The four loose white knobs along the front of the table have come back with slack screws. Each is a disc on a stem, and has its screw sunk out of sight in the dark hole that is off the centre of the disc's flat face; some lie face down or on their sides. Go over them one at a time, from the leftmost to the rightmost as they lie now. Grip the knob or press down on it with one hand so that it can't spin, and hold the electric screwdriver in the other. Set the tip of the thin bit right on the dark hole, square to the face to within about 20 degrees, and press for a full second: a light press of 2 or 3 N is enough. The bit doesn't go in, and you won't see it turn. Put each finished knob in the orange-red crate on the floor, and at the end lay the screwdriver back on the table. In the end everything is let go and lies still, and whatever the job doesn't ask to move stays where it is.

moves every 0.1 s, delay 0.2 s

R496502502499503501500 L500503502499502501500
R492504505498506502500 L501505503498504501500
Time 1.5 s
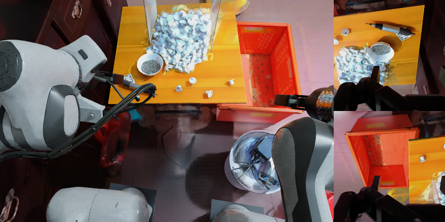C567 R577636307507589546402499518089e536591163 L444633331505588548401497516089e436590181

R480509511496514504500 L502512507494510503500
R470514518494520505500 L504518511492515505500
R462518524492526507500 L505523516489520506500
R459520528491530508500 L505525520486522507500
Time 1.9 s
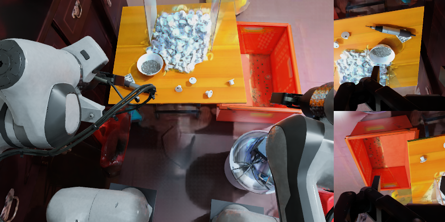C567 R573639308509590542404496528089e535589166 L444636332506589545403496522089e435587184

R459519531490533508500 L504526522485524508500
R460518533490534509500 L504527523484525509500
R459517534489534510500 L503527523484525509500
R458518534489534510500 L502527523484525509500
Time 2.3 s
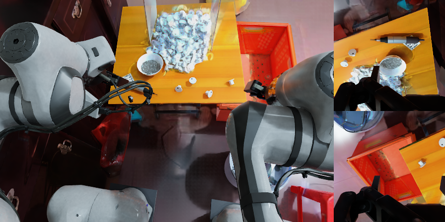C567 R559646315513594531417493556089e531581176 L446645336509594532410494544089e432579196

R456517533488534511500 L502526522484525509500
R454517533488535511500 L501526522484525510500
R453517533488534511500 L501525522484525509500
R453517533488534511500 L500525522485525509500
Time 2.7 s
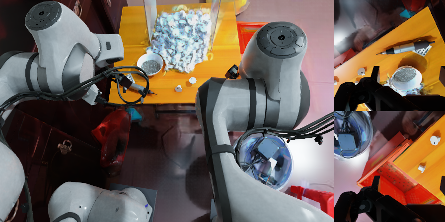C567 R546653323513597519442492581089e528573192 L448654342507598517424495565089e431570213

R453518532488527511500 L499523521489526506500
R454518532489520510500 L497522520492527503500
R457519531491504508491 L496519517495527499490
R459519530492491506491 L496517516498528495490
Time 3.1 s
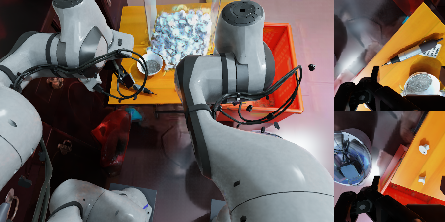C567 R532660331508599507467496594089e530568209 L449663347503600504443499582089e433566229

R462520530494479504487 L498516516500528491488
R464520531497471502494 L500516517501528490495
R465522533498467502488 L501517517502528489491
R465523533499465502493 L502517518502528490495
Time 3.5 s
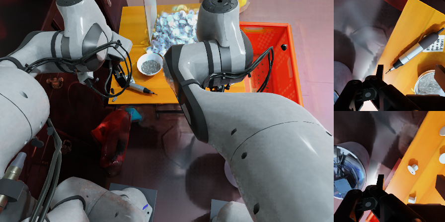C567 R519668339503600501450501587073e535565226 L447669352511599501471502596073e434565238

R464523533499464502488 L502517518503528490491
R464523534499463502493 L502518519503527490495
R463523534499463502488 L502518519503527490489
R463523534499463502493 L501518519502528490494
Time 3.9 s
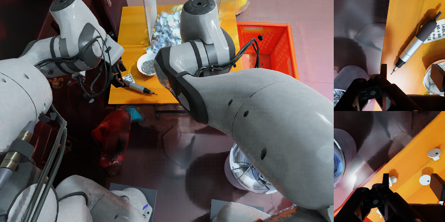C567 R511674345503600501426502567059e540566237 L447674355519598499495502600064e435565245

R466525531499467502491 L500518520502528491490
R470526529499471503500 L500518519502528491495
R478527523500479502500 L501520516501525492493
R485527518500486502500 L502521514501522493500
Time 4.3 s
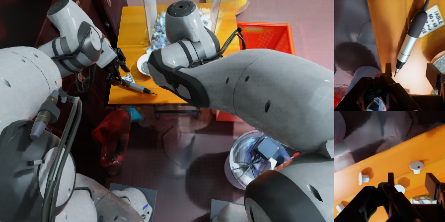C567 R501684352502600500407502537049e545569252 L446681360529596495525497597052e440566256

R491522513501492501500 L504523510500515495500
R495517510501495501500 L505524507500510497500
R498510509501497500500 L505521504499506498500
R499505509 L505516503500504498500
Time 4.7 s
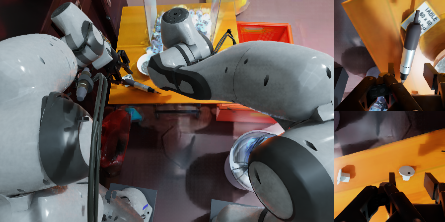C567 R498691354500600498404500529049e547572259 L447688362532595492538495593049e444568264

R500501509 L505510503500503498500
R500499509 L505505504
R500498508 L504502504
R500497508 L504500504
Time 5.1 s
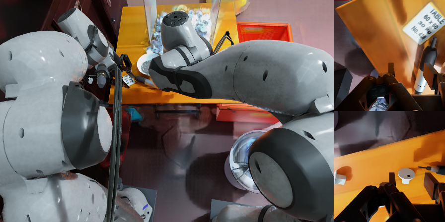C567 R498693354500600498404500529049e548573261 L447693362532594489540497592049e447569268

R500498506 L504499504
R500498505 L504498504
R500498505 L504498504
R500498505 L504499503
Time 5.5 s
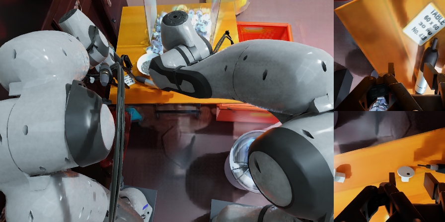C567 R498693355500600499404500528049e547574262 L447693362532594489541496591049e447569269

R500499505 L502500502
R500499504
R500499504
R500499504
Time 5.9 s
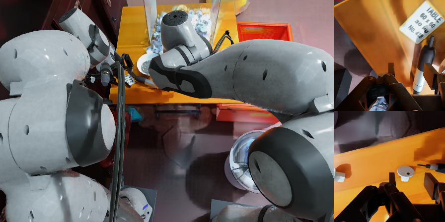C567 R498693355500600499404500528049e547574262 L448693363533594490541495591049e448569269

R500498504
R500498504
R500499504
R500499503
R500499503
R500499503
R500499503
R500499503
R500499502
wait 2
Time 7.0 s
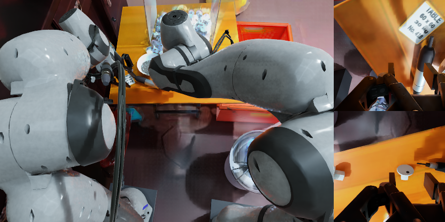C567 R498692356500600499404501528049e547574262 L448693363533594490541495591049e448569269

hold
R504500500 L505499500501499501500
R508500499 L508498500502499503500
R518499497 L519497500504499506500
R528498495 L528495498505498510500
R539497492 L538494494507498513495
R547496487 L545491491508497515495
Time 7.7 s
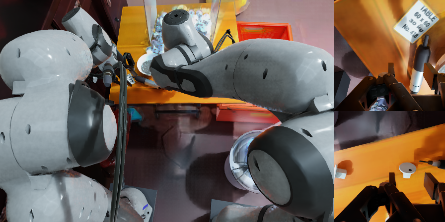C567 R501693357501600499404501528049e548573261 L451694365529595493542494591049e448569268

R543495484 L547490489509497515494
R537494483 L546489488510497514500
R526494483 L540493487509497512500
R518495484 L534497486507497509500
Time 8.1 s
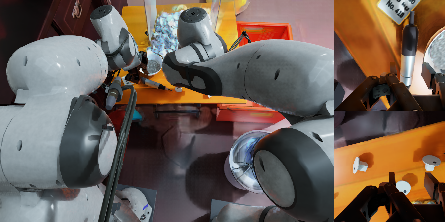C567 R513693357501600499404501528049e549572259 L465692366514599500542494591042e450568264

R511496486 L523501487505497506500
R508497487 L514504488504498504500
R506497488 L507503489503498502500
R506498489 L503503490
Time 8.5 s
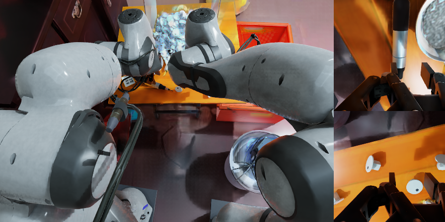C567 R516692356501600500404501528049e549571256 L475692364506600506541492591042e450567261

R506498490 L502501491
R505498490 L501500492
R505498490 L502499492
R505498490 L502499492
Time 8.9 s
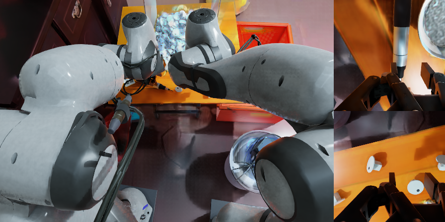C567 R516692356501600500404501528049e549571256 L475694364506600506540492591042e451567261

R505498490 L502499492
R505498490 L502499493
R504497491 L502498493
R502497493 L501498493
R500498496 L500497494
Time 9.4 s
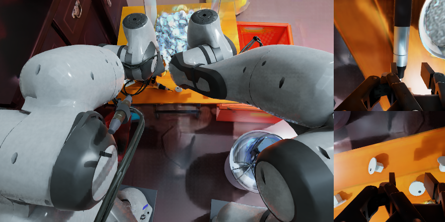C567 R518692354500600499404500528049e549570254 L476694363505600507540492591042e451567261

R498499498 L500497494
R498500499 L500497494
R497500499 L500497494
R497500499 L500497494
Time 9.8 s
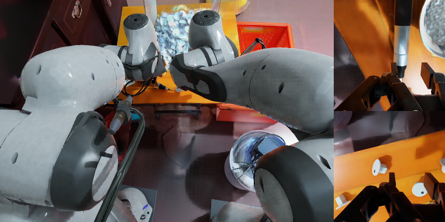C567 R518691353501600500404501528049e548569253 L476694363505600507540492591042e450567261

R497500500 L500497494
R497500500 L500497496
R497500500 L499498498
R497500500
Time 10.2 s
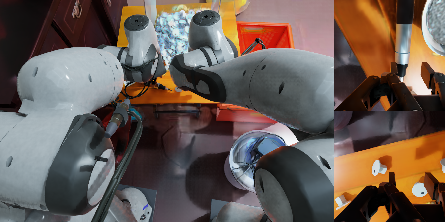C567 R518691353501600500404501528049e548569253 L476694362505600507540491591042e450567260

R497500500
R498500500
hold
hold
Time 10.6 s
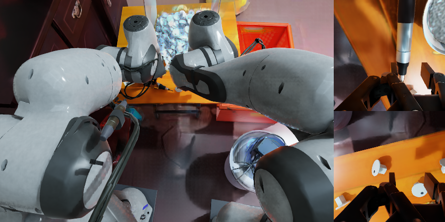C567 R518691353501600500404501528049e548569253 L476693362505600508540491591042e449566259

hold
hold
L500507501
L500513501
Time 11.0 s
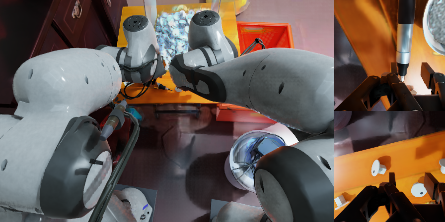C567 R518691353501600500404501528049e548569253 L476693362505600508540491591042e449566259

L500521501
L501528502
L502530503
L503530504
L504525505
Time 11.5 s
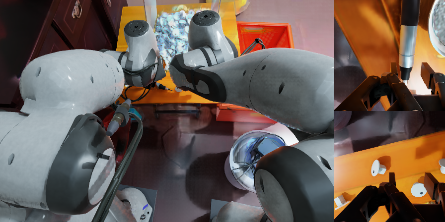C567 R518691353501600500404501528049e548569253 L475698361504600508539491592042e451567261

L504521505
L504515504
L504510504
L504507504
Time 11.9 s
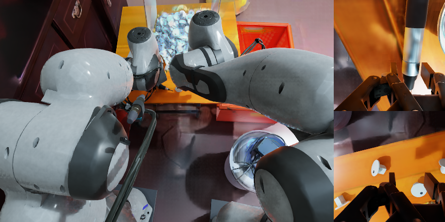C567 R518691353501600500404501528049e548569253 L475704361504600508538491592042e454568264

L504505504499502498500
L504505504499502498460
L504505504499502499460
L504505504499502499462
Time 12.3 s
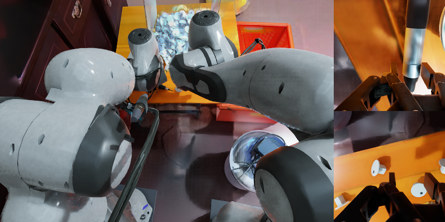C567 R518691353501600500404501528049e548569253 L475704361504600508539491592039e455569265

L504505504499502499471
L504505504499502499473
L503505504499502499473
L503505504499502499473
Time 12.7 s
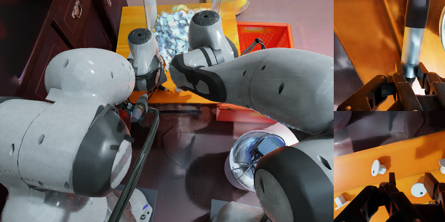C567 R518691353501600500404501528049e548569253 L475704361504600508539491592027e455569265

L503505504
L503505504
L503505504
L502505504
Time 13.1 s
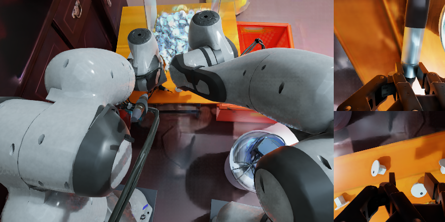C567 R518691353500600500404501528049e548569253 L475704362504600508539491591027e455569265

L498504500
L495503496
L487502491
L480501486
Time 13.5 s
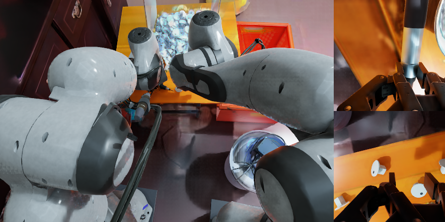C567 R518691353500600500404501528049e548570253 L476704363505600508540490591026e455569266

L469500483
L461500480
L458501478
L458502478
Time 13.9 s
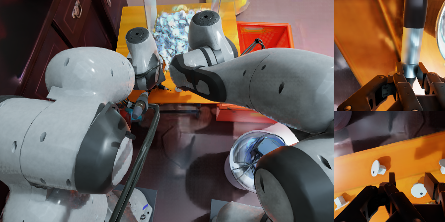C567 R518691353500600500404501528049e548570253 L473704362505600508540490591026e454569265

L466503479
L474503481
L481503482
L485504484
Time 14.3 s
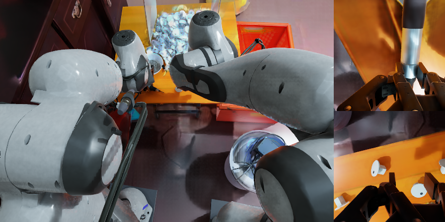C567 R518691353500600500404501528049e548570253 L464705361506599508539490591026e451568264

L487504484
L488504485
L488504485
L488504485
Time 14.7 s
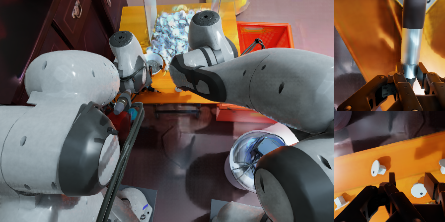C567 R518691353500600500404500528049e548570253 L463705360506599508539490591026e450568264

L488504485499501501526
L488504485499501501526
L489504485499501501526
L493500491500501501518
L500500500500500500509
